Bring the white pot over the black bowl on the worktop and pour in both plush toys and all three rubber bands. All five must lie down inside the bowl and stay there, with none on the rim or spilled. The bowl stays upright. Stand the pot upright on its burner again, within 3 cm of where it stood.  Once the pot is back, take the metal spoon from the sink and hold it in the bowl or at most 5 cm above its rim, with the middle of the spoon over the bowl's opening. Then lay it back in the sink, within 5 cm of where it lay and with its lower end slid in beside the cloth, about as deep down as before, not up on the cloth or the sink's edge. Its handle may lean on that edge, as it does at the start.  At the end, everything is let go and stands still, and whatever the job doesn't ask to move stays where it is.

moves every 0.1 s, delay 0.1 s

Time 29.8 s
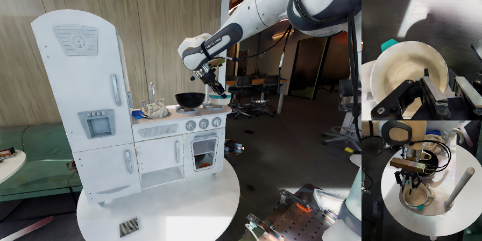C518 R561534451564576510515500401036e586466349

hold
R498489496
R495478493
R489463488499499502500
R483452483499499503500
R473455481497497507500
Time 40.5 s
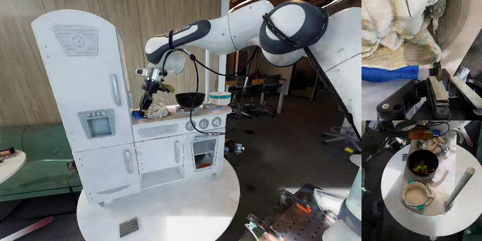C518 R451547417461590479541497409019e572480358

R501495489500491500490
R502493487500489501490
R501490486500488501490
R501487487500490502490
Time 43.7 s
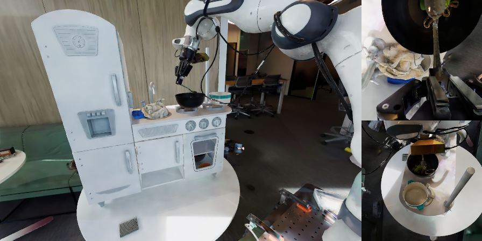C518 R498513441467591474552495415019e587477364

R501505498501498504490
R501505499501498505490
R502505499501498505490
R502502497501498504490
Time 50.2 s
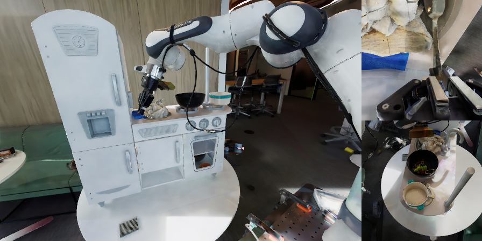C518 R453543412464589471555495416019e572481359

R503510503503497499490
R502508502503498499490
R501507501503499498490
R501507501503499498490
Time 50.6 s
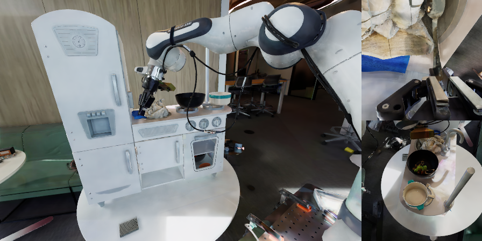C518 R453544412464589471556495417018e572481359

R501506501503499498490
R500505500
R500503500
R500502499
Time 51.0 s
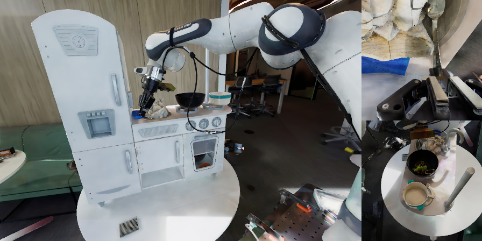C518 R453546413466590472557497418018e572482359

hold
hold
hold
hold
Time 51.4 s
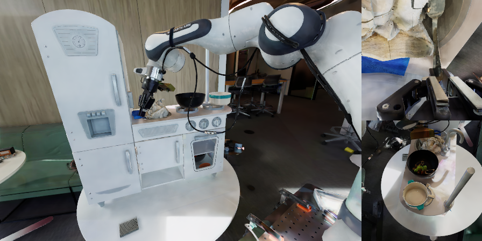C518 R453546413466590473557497418018e572482359

R501501499499500500519
R501501499499500500519
R501501499499500500519
R501499500499501500511
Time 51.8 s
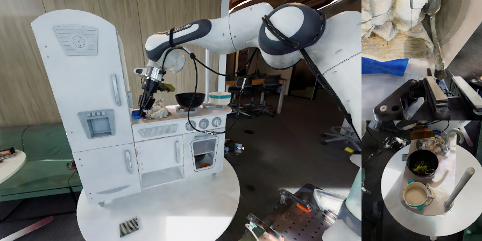C518 R453547412466590473557497418032e572482359

R500497501
R500496501
R499497501
R499497500
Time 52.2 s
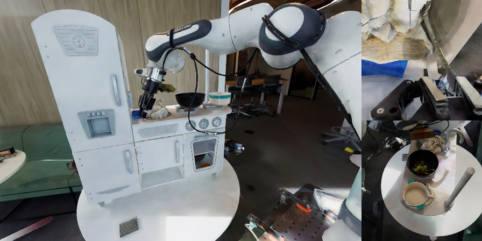C518 R454547413466590472557496418038e572482359

R499497500
R499497500
R499497500
R499497500
R503487503
R507478506
R516465509500500500500
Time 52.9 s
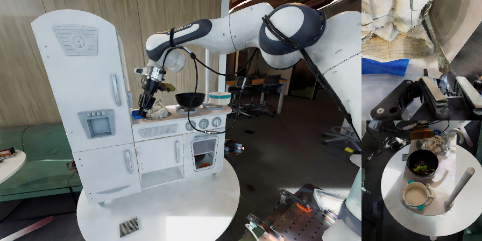C518 R453545413465590473556497417038e572481359

R524456510500500498500
R535450510502501496508
R542448509505502494508
R550451508508504491514
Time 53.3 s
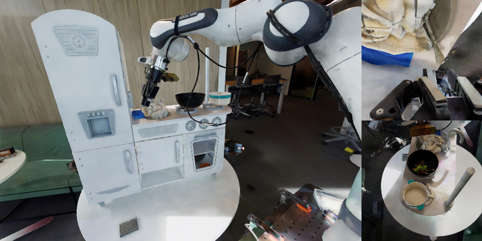C518 R459532418465590475555499417043e575478358

R556455507510505489508
R562460507512506487515
R565464506512507486509
R568465506513507485516
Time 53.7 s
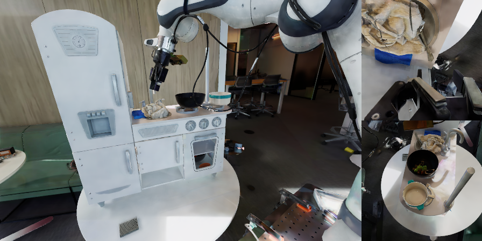C518 R471516421469594485551503414060e581471353

R569466506513508485509
R570466506513508485516
R569465506513508485509
R567467506513508486514
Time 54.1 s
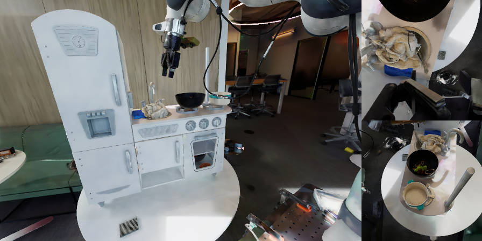C518 R488503423479598499545509411078e587463345

R563468506512507487507
R547481503508505490505
R531493501505503492500
R519503501502502494500
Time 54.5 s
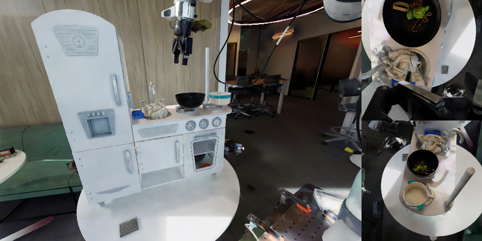C518 R502493425488599510541515410089e591459338

R513507501501502495500
R511507502501501496500
R511505502501501496500
R509503501501501497500
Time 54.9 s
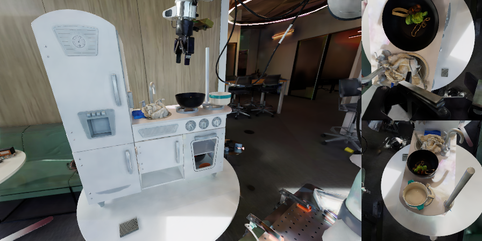C518 R504493425490599511540514409089e592458337

R506501499
R503499498
R501499498
hold
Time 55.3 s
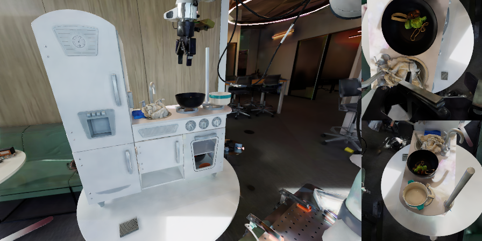C518 R506494425493599512540514409089e593458336

hold
hold
hold
hold
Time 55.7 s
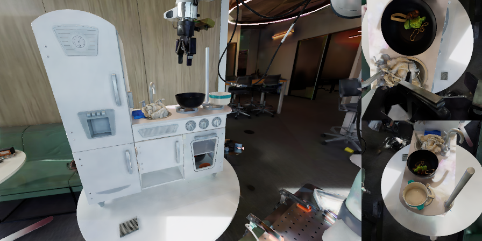C518 R506494425493599512540514409089e593457336

hold
hold
hold
hold
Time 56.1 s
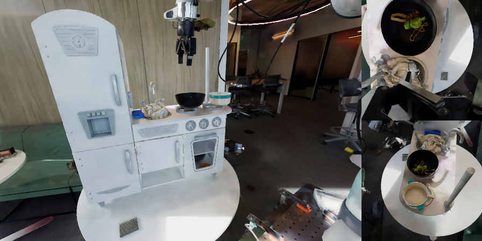C518 R506494425493599512539514409089e593457336

hold
hold
hold
hold
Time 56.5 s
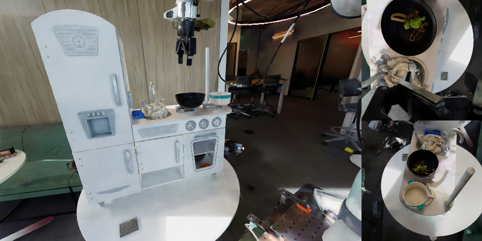C518 R506494425493599512540514409089e593457336

hold
hold
hold
hold
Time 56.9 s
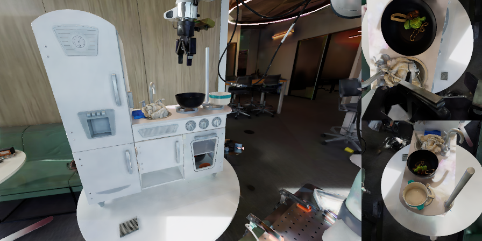C518 R506494425493599512540514409089e593457336

done
